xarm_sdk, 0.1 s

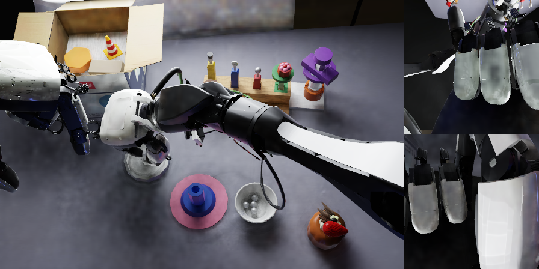R 461 153 26, -47 20 -86, -39 -92 0, 8, tips 40 87 65, 42 53 70, 22 73 5, 37 71 -9, 48 71 -25. L 347 215 263, -72 -40 -56, 59 -78 -19, 69, tips 42 -120 73, 42 -25 77, 22 -72 11, 34 -72 -3, 47 -70 -18. Camera 136 -7 712, 47 7 -88, 1 -100 -8
right.set_servo_cartesian([460.5, 152.9, 26.2, 179.7, 30.3, -23.3])
right.set_gripper_position(72)
right.move_thumb(40.2, 87.2, 64.9)
right.move_index(42.5, 53.5, 69.6)
right.move_middle(22.1, 73.5, 4.7)
right.move_ring(36.7, 71.4, -9.1)
right.move_little(48.4, 70.5, -25.3)
left.set_servo_cartesian([346.6, 214.9, 263.0, -160.9, 53.5, 52.5])
left.set_gripper_position(631)
left.move_thumb(41.7, -119.6, 73.1)
left.move_index(42.1, -25.5, 77.1)
left.move_middle(21.9, -72.3, 10.9)
left.move_ring(34.5, -71.7, -3.2)
left.move_little(47.1, -70.1, -18.2)

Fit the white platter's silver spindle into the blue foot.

right.set_servo_cartesian([460.7, 153.2, 26.2, 179.8, 30.3, -23.3])
right.set_gripper_position(0)
right.move_little(48.3, 70.5, -25.4)
left.set_gripper_position(684)
left.move_thumb(41.8, -118.7, 73.0)
left.move_index(42.1, -25.5, 77.0)
left.move_ring(34.4, -71.7, -3.3)
